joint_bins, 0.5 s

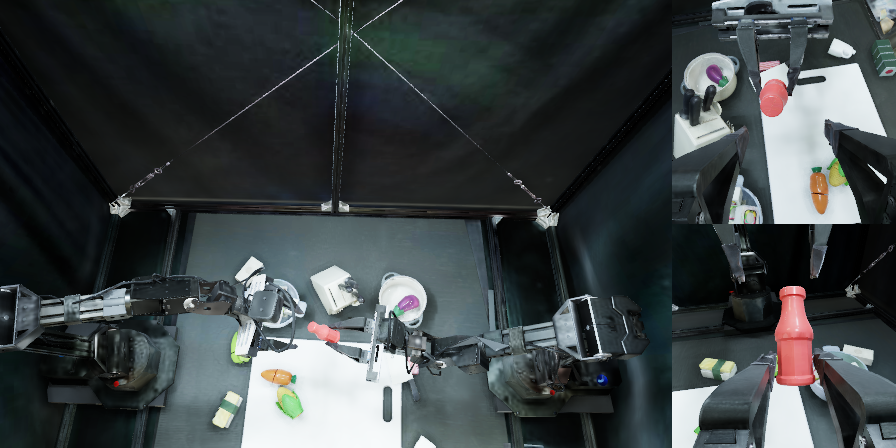R joints 0 -3 48 16 -44 -10, 29 3 227, 16 99 -5, 99 -16 0, 28. L joints 12 -24 32 -29 32 37, 30 77 276, -12 -80 -58, -99 14 0, 60. Camera -216 17 1256, 44 -2 -90, 2 -100 2

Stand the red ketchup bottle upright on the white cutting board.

128 128 128 128 128 128 0 128 128 128 128 128 127 255
